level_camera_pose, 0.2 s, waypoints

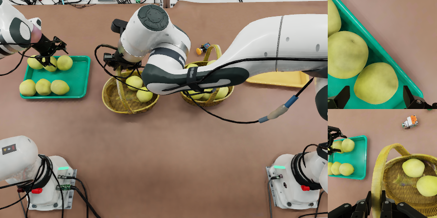R -181 660 415, -44 88 19, 90 44 6, 20. L -534 870 596, 19 98 3, 64 -14 76, 89. Camera 938, -1 94 35, 100 1 0
R455665354456588519590544506020 L367718399519598503564486576089

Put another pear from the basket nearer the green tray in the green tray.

R456667353457589518590543506000 L376710393525597504565480573089
